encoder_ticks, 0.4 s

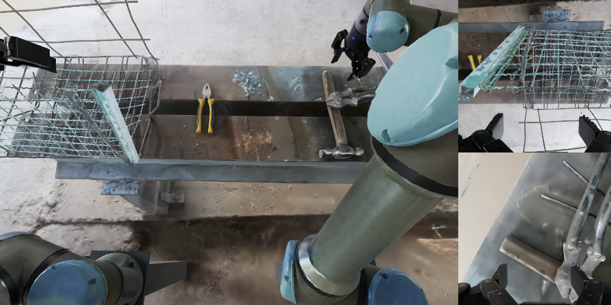R joints 74 -64 94 -120 -89 -135, 637 -346 99, 1 1 -100, -87 -49 -1, 77. L joints 71 -126 113 -103 -83 -15, 372 357 413, 45 -1 -89, 2 100 0, 88. Camera 73 -2 763, 38 2 -93, 2 -100 -1
2889,1316,3119,679,1031,517,77,2860,609,3335,871,1105,1877,88

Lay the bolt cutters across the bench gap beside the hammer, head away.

2748,1293,3134,687,1024,591,78,2860,609,3335,871,1105,1877,88
